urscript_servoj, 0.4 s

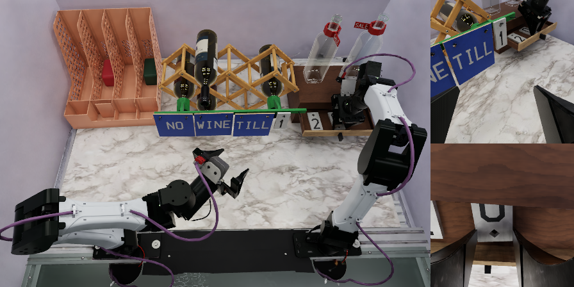R joints -16 108 88 -52 -6 -18, 385 -398 84, 32 3 -95, 7 -100 -1, 39. L joints -79 61 27 41 -34 3, 173 -10 236, 73 -67 9, -68 -74 0, 86. Camera -170 42 941, 49 -1 -87, -1 -100 0
servoj([-0.2782, 1.8908, 1.5301, -0.8999, -0.1126, -0.3066]) # right
rq_move(139) # right
servoj([-1.3709, 1.0679, 0.4637, 0.7146, -0.5950, 0.0540]) # left
rq_move(2) # left

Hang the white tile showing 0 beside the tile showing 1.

servoj([-0.2658, 1.8918, 1.5512, -0.8973, -0.1044, -0.2968]) # right
rq_move(255) # right
